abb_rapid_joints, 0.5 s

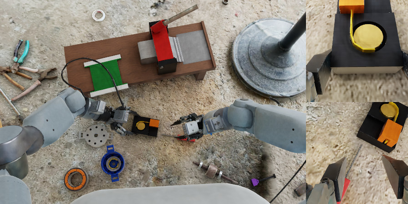R joints -20 45 -68 73 9 19 -24, 333 -87 63, 1 68 -73, 94 24 25, 45. L joints 24 -66 59 -35 -24 -33 49, 374 53 16, -16 -74 -65, -97 22 -2, 70. Camera 104 7 1197, 29 -2 -96, -5 -100 0
T_ROB_R: MoveAbsJ [-20.4,44.9,-68.3,73.4,9.2,18.7,-23.6], vmax, fine, tool0;
T_ROB_R: g_MoveTo 44.8;
T_ROB_L: MoveAbsJ [23.7,-66.3,58.6,-34.9,-23.8,-33.3,49.2], vmax, fine, tool0;
T_ROB_L: g_MoveTo 70.1;

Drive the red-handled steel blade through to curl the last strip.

T_ROB_R: MoveAbsJ [-26.9,42.4,-65.5,69.5,21.9,24.3,-22.2], vmax, fine, tool0;
T_ROB_R: g_MoveTo 44.6;
T_ROB_L: MoveAbsJ [23.9,-65.9,59.0,-35.0,-23.4,-32.5,49.0], vmax, fine, tool0;
T_ROB_L: g_MoveTo 28.9;
